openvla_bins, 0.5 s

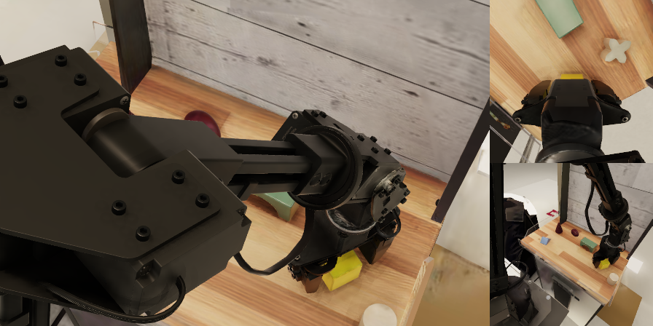R 81 86 624, 0 52 85, 89 -40 24, 51. Camera 601, 0 -52 -85

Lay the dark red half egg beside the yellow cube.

98 83 123 129 126 123 255
